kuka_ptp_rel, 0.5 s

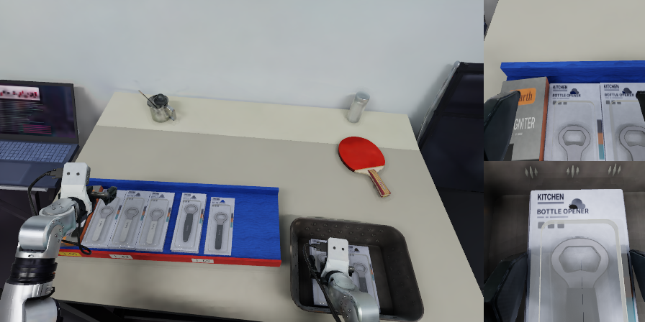R joints -15 -46 1 -7 64 55 -22, 318 -251 23, 69 -2 -72, -2 -100 0, 68. L joints -42 71 -2 15 -63 59 1, 382 338 169, 81 8 -58, 6 -100 -7, 79. Camera 23 -37 774, 63 4 -78, 9 -100 3

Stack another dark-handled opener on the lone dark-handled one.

R: PTP_REL {A1 -3.67, A2 -3.27, A3 -7.84, A4 -4.97, A5 13.79, A6 11.58, A7 -10.25}
R: GRIP(62.7)
L: GRIP(80.0)
